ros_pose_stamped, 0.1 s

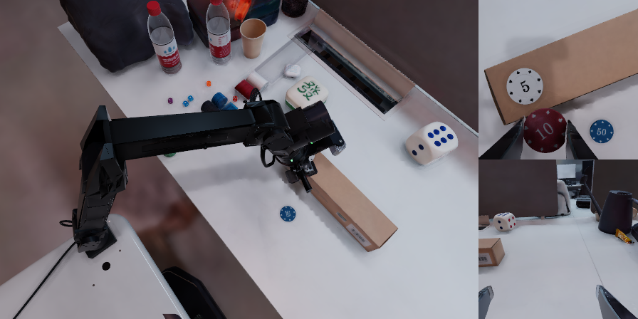R 247 -299 152, 100 3 -5, 3 -100 -3, 88. L 465 132 106, 37 -13 -92, -35 -94 0, 37. Camera 198 6 747, 24 31 -92, 79 -61 0
right_pose: {position: {x: 0.2467, y: -0.2986, z: 0.1523}, orientation: {x: -0.725, y: 0.002, z: -0.688, w: 0.021}}
right_gripper: {position: 0.0882}
left_pose: {position: {x: 0.4650, y: 0.1323, z: 0.1056}, orientation: {x: 0.964, y: -0.173, z: 0.198, w: 0.034}}
left_gripper: {position: 0.0373}

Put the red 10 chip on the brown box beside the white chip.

right_pose: {position: {x: 0.2467, y: -0.2986, z: 0.1524}, orientation: {x: -0.725, y: 0.002, z: -0.688, w: 0.021}}
left_pose: {position: {x: 0.4943, y: 0.1049, z: 0.0981}, orientation: {x: 0.964, y: -0.185, z: 0.187, w: 0.035}}
left_gripper: {position: 0.0000}
